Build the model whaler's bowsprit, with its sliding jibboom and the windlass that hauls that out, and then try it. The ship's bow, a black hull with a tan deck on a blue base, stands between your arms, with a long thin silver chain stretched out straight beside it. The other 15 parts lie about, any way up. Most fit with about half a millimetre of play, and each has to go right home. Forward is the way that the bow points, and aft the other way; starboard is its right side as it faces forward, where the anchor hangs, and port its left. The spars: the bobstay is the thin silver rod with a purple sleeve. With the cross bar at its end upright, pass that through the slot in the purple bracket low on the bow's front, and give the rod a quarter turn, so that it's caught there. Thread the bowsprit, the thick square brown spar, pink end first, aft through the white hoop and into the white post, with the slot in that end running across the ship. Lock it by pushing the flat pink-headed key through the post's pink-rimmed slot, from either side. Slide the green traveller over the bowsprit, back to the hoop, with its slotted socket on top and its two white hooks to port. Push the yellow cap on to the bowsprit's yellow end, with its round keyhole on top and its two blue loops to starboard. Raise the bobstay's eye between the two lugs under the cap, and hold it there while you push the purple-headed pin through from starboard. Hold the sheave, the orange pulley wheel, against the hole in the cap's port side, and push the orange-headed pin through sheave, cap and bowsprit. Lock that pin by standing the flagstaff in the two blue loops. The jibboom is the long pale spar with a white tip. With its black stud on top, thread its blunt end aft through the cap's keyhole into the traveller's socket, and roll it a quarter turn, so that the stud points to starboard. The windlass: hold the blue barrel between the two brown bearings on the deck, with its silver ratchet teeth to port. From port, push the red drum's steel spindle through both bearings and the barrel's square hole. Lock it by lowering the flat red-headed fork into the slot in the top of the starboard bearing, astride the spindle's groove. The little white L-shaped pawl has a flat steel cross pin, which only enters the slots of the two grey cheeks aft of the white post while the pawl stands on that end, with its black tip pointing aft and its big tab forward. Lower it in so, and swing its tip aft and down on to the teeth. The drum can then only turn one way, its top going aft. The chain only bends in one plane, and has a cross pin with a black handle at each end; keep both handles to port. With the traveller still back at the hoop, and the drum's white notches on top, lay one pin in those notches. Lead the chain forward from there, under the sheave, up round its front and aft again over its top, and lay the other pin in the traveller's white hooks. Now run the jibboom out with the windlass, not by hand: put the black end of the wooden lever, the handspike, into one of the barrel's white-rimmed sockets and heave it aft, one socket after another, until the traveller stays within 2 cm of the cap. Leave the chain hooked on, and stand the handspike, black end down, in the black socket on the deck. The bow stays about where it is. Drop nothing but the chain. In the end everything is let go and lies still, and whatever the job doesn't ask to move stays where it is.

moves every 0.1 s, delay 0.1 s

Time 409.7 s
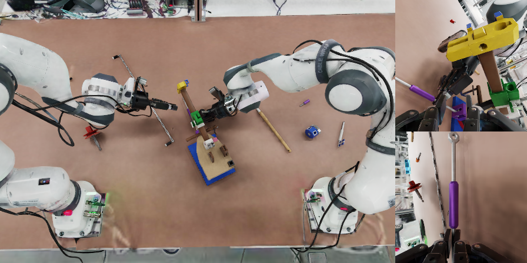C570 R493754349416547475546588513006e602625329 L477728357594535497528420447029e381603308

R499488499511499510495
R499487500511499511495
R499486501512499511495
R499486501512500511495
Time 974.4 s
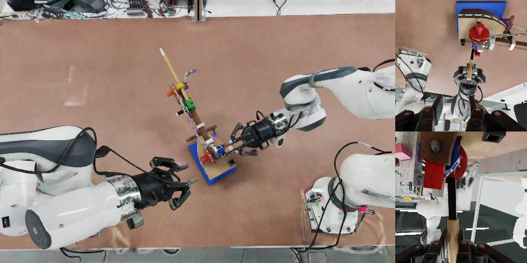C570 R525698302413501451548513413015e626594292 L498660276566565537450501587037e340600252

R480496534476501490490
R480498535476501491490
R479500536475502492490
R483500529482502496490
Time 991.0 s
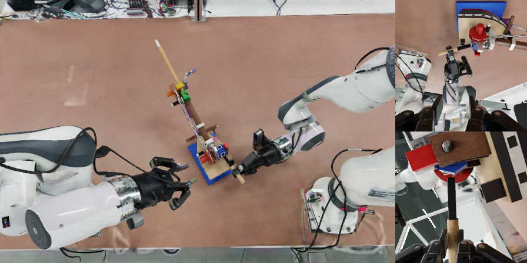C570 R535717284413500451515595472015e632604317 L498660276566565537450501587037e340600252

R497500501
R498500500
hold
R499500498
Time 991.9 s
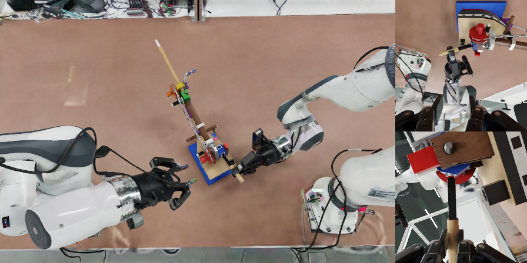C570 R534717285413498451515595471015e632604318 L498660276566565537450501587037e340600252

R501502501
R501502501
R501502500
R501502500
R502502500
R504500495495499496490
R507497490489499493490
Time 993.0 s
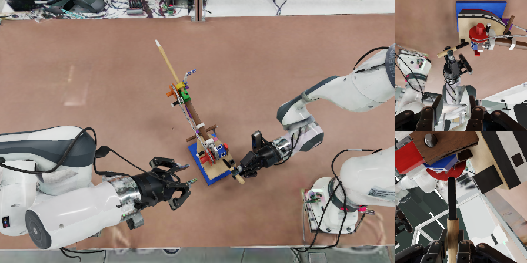C570 R534715283414497450522587456015e632604317 L498660276566565537450501587037e340600252

R506485505479498484490
R505486508480498483490
R505486509480499483490
R504487511480499484490
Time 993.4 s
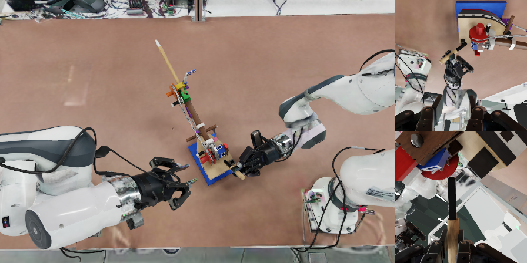C570 R533711285414497449534571438015e631600310 L498660276566565537450501587037e340600252

R503488512480499484490e483483450
R502488514479500484490
R501487516479500484490
R500486518479500485490
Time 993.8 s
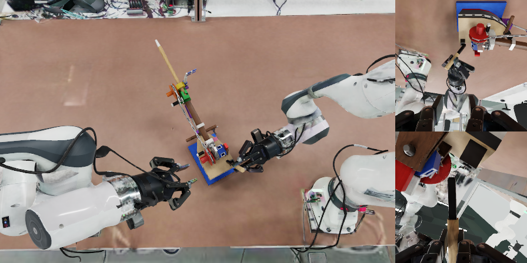C570 R534707289414498449544550425015e629596301 L498660276566565537450501587037e340600252

R499486519479501485490
R499486520479501485490
R501490514486501489490
R501496513486501490490
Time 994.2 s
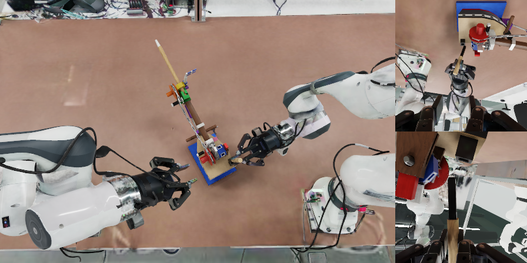C570 R532704294414500450549527417015e628595296 L498660276566565537450501587037e340600252

R502501511486502490490
R502503511486502491490
R501506508489502492490
R500507506491501494490
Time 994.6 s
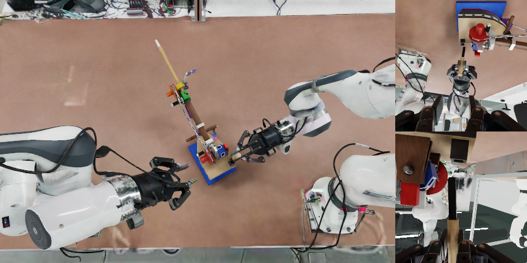C570 R533705297413501451549512413015e627595295 L498660276566565537450501587037e340600252

R500508503492501495490
R499508502492501496490
R499507502492501497490
R499504502494500498490
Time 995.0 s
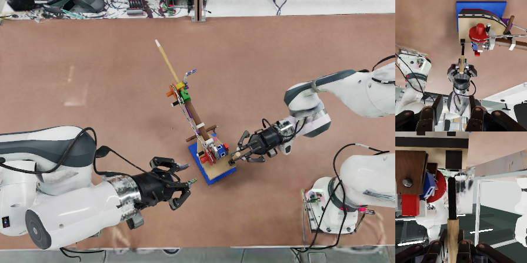C570 R533708297412504452548505412015e628595297 L498660276566565537450501587037e340600252

R499502502495500499490
R499500502496499499490
R499500501497499499490
R500500500498498499490
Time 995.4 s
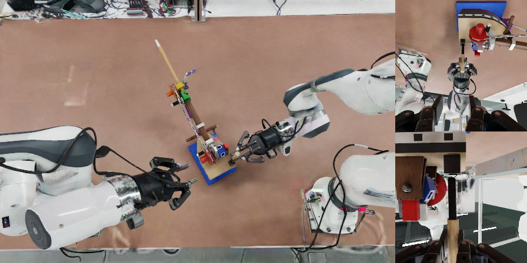C570 R533709298411502454546502411015e629596301 L498660276566565537450501587037e340600252

R500500500498498499490
hold
hold
hold
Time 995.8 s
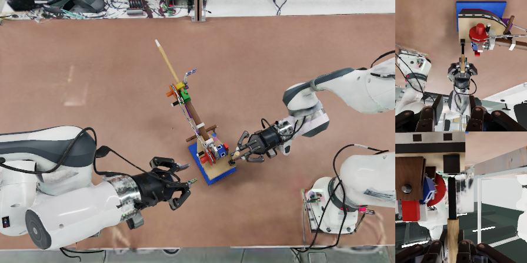C570 R533708298412502452548501412015e630596302 L498660276566565537450501587037e340600252

hold
hold
hold
hold
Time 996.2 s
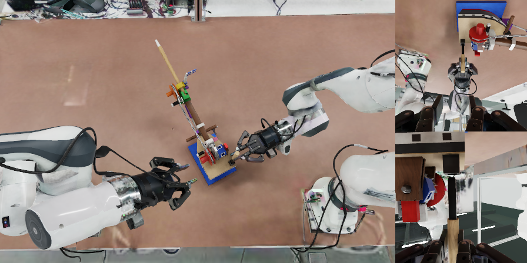C570 R533709298412502452548500412015e630597303 L498660276566565537450501587037e340600252

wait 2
R500500499
R500503499
R500505499
R500506499
R499506499
R498506499
R498507499
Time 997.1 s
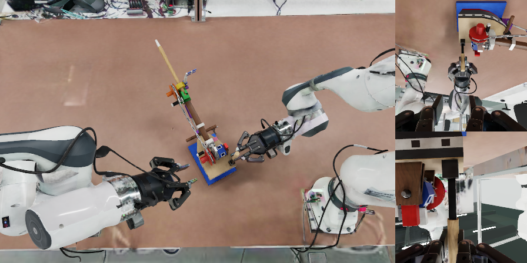C570 R533710298412503452548499412015e631597304 L498660276566565537450501587037e340600252

R499508499
R500508499
R500508499
R500508498
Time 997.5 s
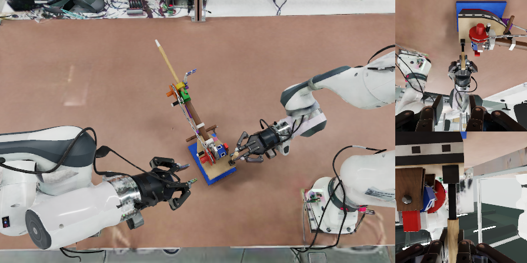C570 R533712298412503452548498412015e632599308 L498660276566565537450501587037e340600252

R500506498
R500504498
R500503498
R499502498
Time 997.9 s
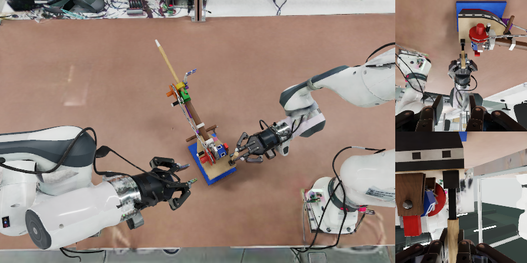C570 R533713298412502452548498412015e633600311 L498660276566565537450501587037e340600252

R499501498
R499501498
hold
hold
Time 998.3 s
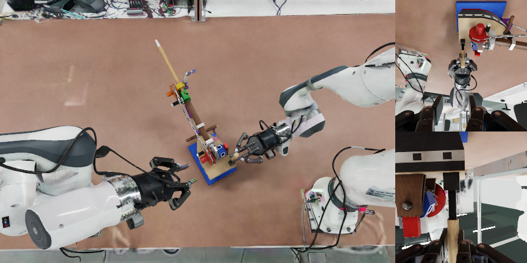C570 R533714298412503452548500412015e633601312 L498660276566565537450501587037e340600252

hold
hold
R500499500500500500523
R500499500500500500523
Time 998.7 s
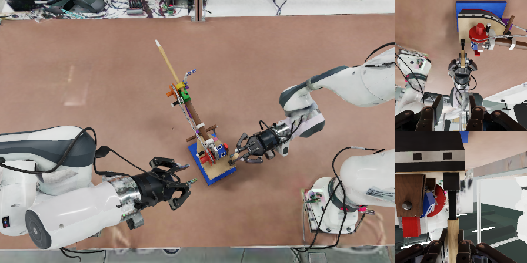C570 R533714298412503452548500412015e633601312 L498660276566565537450501587037e340600252

R500499500500500500523
R500499500500500500513
hold
hold
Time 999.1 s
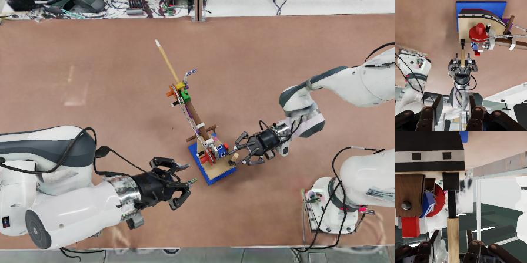C570 R533714298412503452548501412038e633601312 L498660276566565537450501587037e340600252

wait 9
R505499503
R509499505
R514499507
R518499508
R523498513499501500500
R527497516
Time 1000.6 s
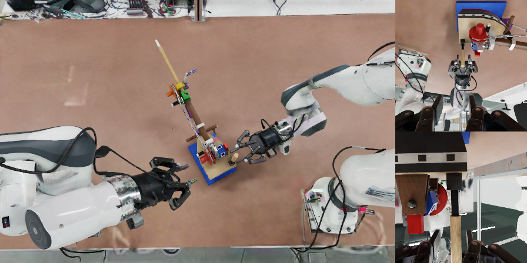C570 R535714300412502452548501412038e634601312 L498660276566565537450501587037e340600252

R529493525499503499500
R530490532499505499500
R525490528499504498500
R515487531500504497500
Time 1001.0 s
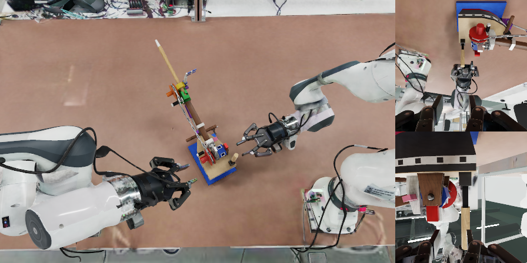C570 R541712308410500457543501410038e637600312 L498660276566565537450501587037e340600252

R505484533500504497500
R499482533500503497500
R496480537500504497500
R494479541500506497500
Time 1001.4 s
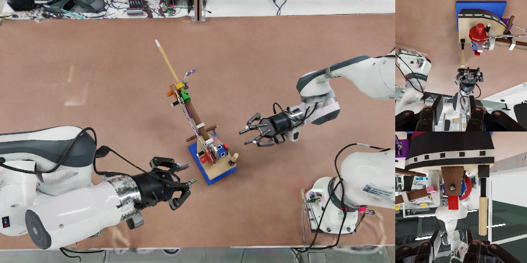C570 R542708318408500461539501408038e638599309 L498660276566565537450501587037e340600252

R494480540500507497500
R494480541499508497500
R494480540499508498500
R495481537499507498500
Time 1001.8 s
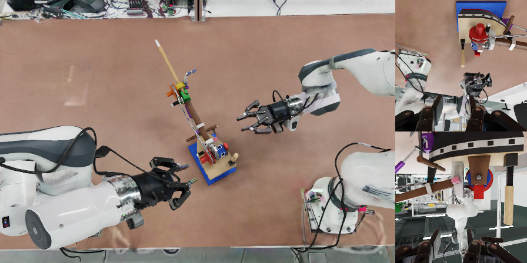C570 R539703330406501466534501406038e636597306 L498660276566565537450501587037e340600252

R497485528499505498500
R498487524499505498500
R498489521499505498500
R498490519499505498500
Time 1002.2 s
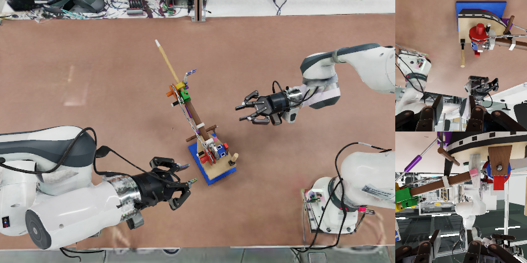C570 R537699339404500471529502404038e636597304 L498660276566565537450501587037e340600252

R499491517499504498500
R499493516499504497500
R500494515499504497500
R500494514499504497500
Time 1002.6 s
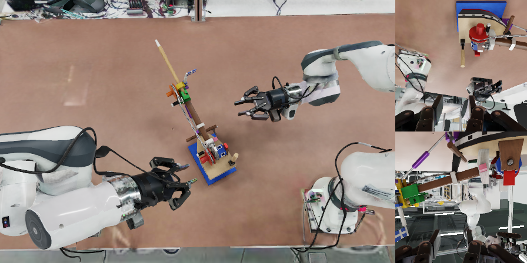C570 R536697342404500473527502404038e636597304 L498660276566565537450501587037e340600252

R500495514499503497500
R500495513499503497500
R500497511499503497500
R501498509499503497500
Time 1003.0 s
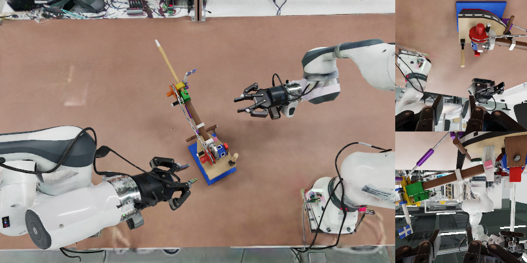C570 R535695344403499474526502403038e636596304 L498660276566565537450501587037e340600252

R501500507499503496500
R502500506499503496500
R502500506499502496500
R502500505499502496500
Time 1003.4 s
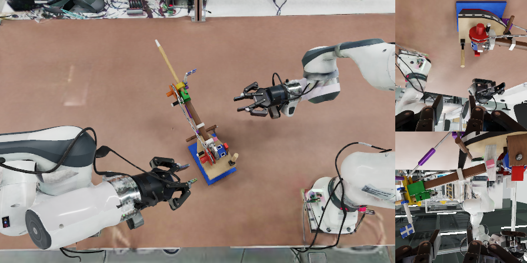C570 R535695345403500475525501403038e635596303 L498660276566565537450501587037e340600252

R501500504500502497500
R501500502
hold
R500501498
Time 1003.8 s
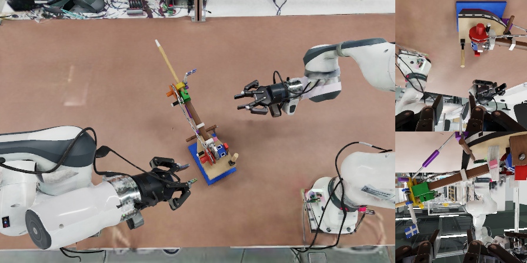C570 R535694347403502476524501403038e635596301 L498660276566565537450501587037e340600252

R500502497
R500502496
R500502497
R500501498
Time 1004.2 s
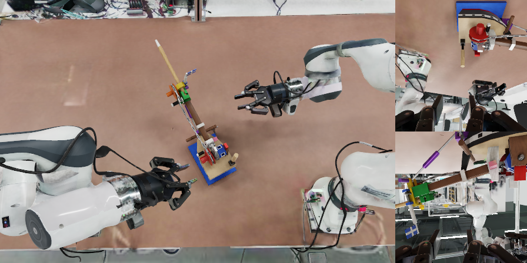C570 R536695346403503477523500403038e634595300 L498660276566565537450501587037e340600252

hold
hold
hold
hold
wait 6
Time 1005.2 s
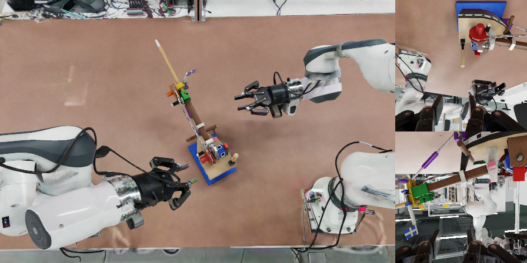C570 R536695346403503477523500403038e634595300 L498660276566565537450501587037e340600252

hold
hold
hold
hold
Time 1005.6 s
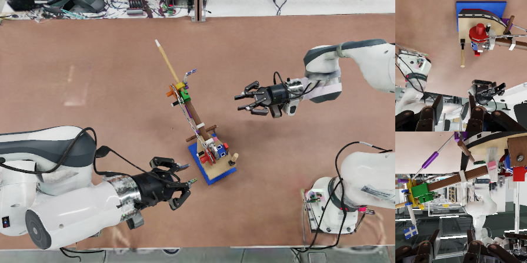C570 R536695346403503477523501403038e634595300 L498660276566565537450501587037e340600252

done
